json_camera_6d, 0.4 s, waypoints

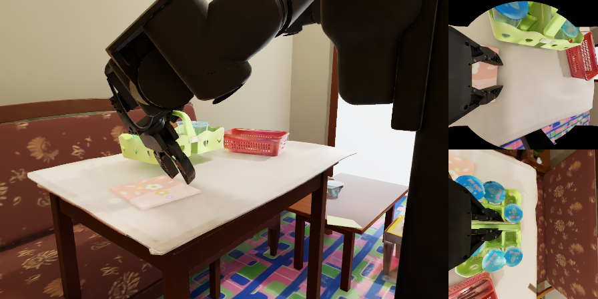R -167 -98 1014, -34 79 51, 67 -18 72, 17. L -106 69 818, 35 76 55, 71 16 -68, 61. Camera 272, -1 -97 -23
{"right": {"position": [-0.167, -0.098, 1.014], "rotation": [-0.663, -0.584, 0.468, 0.667, -0.176, 0.724], "gripper": 0.017}, "left": {"position": [-0.106, 0.069, 0.818], "rotation": [0.610, -0.627, 0.485, 0.712, 0.164, -0.683], "gripper": 0.061}}

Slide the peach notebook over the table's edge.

{"right": {"position": [-0.167, -0.098, 1.014], "rotation": [-0.664, -0.584, 0.468, 0.666, -0.176, 0.725], "gripper": 0.000}, "left": {"position": [-0.154, 0.093, 0.767], "rotation": [0.590, -0.614, 0.525, 0.738, 0.147, -0.658], "gripper": 0.060}}
